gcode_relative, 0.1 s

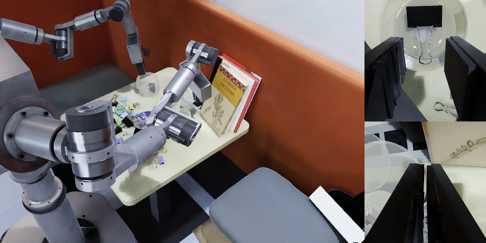R 585 -78 105, 28 18 -94, -12 -97 -22, 3. L 517 210 120, 12 -8 -99, -56 -83 0, 30. Camera -107 -822 939, 46 56 -69, 77 -64 -1

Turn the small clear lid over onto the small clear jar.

T1 G91 G1 X-15.3 Y-4.3 Z9.3 A0.1 B1.0 C-3.9 S0.0
T2 G91 G1 X0.0 Y0.0 Z0.0 A0.0 B0.0 C0.0 S29.5
